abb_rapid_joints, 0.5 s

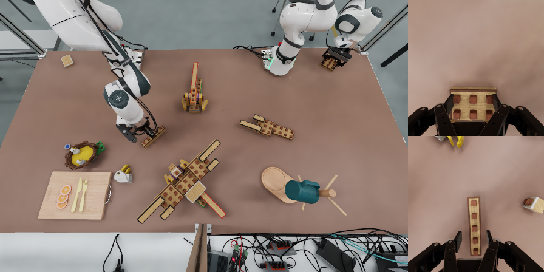R joints 10 20 15 -127 -8 146 76, 496 -289 79, 0 0 -100, -70 -72 0, 54. L joints -10 -17 116 -162 56 163 92, -19 865 20, 0 0 -100, -63 -77 0, 78. Camera 827 28 939, -34 -2 -94, 0 100 -2
T_ROB_R: MoveAbsJ [10.1,19.7,15.1,-126.8,-8.5,145.7,75.9], vmax, fine, tool0;
T_ROB_R: g_MoveTo 54.1;
T_ROB_L: MoveAbsJ [-10.0,-17.0,116.0,-161.8,55.7,162.6,92.2], vmax, fine, tool0;
T_ROB_L: g_MoveTo 77.7;

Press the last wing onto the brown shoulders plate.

T_ROB_R: MoveAbsJ [8.9,18.6,16.0,-125.1,-7.4,140.7,71.0], vmax, fine, tool0;
T_ROB_R: g_MoveTo 59.7;
T_ROB_L: MoveAbsJ [-5.1,-15.9,110.5,-162.7,52.5,162.2,94.8], vmax, fine, tool0;
T_ROB_L: g_MoveTo 37.6;
